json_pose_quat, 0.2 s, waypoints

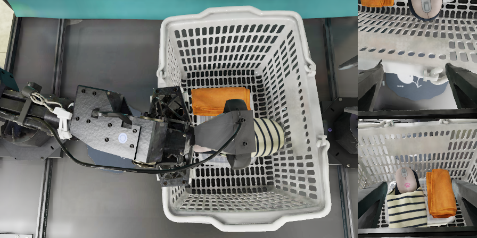R 0 -251 391, 0 93 -36, 100 0 0, 63. L -68 21 312, 21 -11 -97, -97 -10 -20, 63. Camera -157 0 799, 24 5 -97, 3 -100 -4
{"right": {"position": [0.000, -0.251, 0.391], "rotation": [0.398, -0.583, -0.585, -0.400], "gripper": 0.063}, "left": {"position": [-0.068, 0.021, 0.312], "rotation": [0.030, -0.731, 0.671, -0.118], "gripper": 0.063}}

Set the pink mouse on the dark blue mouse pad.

{"right": {"rotation": [0.397, -0.583, -0.585, -0.400]}, "left": {"position": [-0.060, -0.003, 0.290], "rotation": [0.012, -0.742, 0.663, -0.100], "gripper": 0.064}}
